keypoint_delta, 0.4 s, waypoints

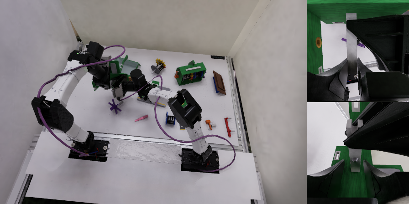R -216 759 520, -98 17 13, -9 -86 49, 40. L -234 726 478, 20 95 26, 98 -17 -13, 18. Camera 922, 2 88 47, 100 -2 0

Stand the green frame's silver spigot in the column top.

R496496500498495503500503500 L501499499481503505515497500
